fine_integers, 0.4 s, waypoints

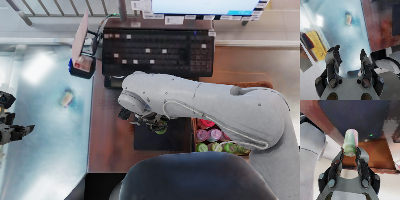R 321 -9 138, -23 -28 -93, 90 -43 -9, 37. L 319 439 249, 40 -15 -90, -34 -94 0, 57. Camera 184 34 964, 27 -1 -96, -4 -100 0
32062,-866,13829,25131,16076,-5347,3711,31942,43939,24942,29443,-5193,6601,5722

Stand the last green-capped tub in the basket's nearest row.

31572,-2938,29903,24957,16393,-5250,1716,31962,43963,24937,29451,-5193,6593,5810
